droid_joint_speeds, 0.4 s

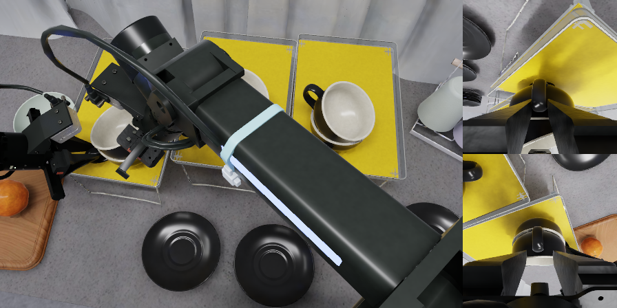R joints 40 131 125 -55 -7 -16, 419 117 263, 26 41 -87, -83 55 1, 34. L joints 17 116 81 -41 47 75, 432 239 182, 30 -66 -69, 91 42 0, 18. Camera 149 -9 752, 43 1 -90, -2 -100 -2

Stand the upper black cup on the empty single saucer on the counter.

[0.00, 0.00, 0.00, 0.00, 0.00, 0.00, 0.62, 0.01, 0.00, 0.00, 0.00, -0.01, 0.00, 1.00]
